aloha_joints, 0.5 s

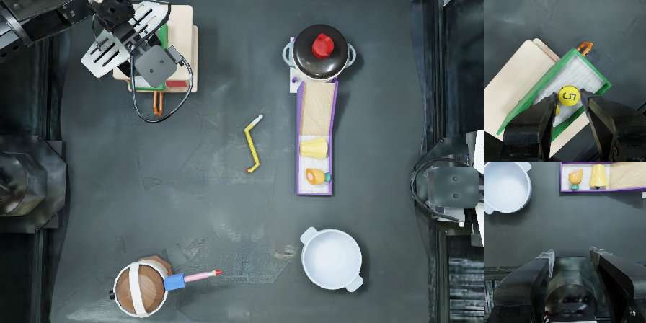R joints 0 -50 37 0 82 1, -5 -296 253, -1 34 -94, 100 0 -1, 36. L joints 42 5 10 -11 77 89, 217 176 155, -17 -10 -98, -71 70 5, 24. Camera -3 1 854, 6 -1 -100, 0 -100 1
[0.739, 0.090, 0.183, -0.200, 1.349, 1.547, 0.39, -0.005, -0.875, 0.646, 0.007, 1.434, 0.014, 0.59]

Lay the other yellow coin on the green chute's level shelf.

[0.728, 0.088, 0.179, -0.196, 1.344, 1.541, 0.00, -0.005, -0.875, 0.646, 0.007, 1.434, 0.014, 0.58]
